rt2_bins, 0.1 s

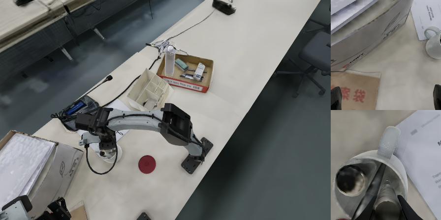R 342 38 121, 7 29 -95, 83 -55 -11, 19. L 246 275 294, 57 -10 -81, -17 -98 0, 92. Camera 40 -7 830, 28 -34 -90, -75 -66 1

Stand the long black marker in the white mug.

0 128 128 129 128 128 128 255 128 128 128 128 128 128 16
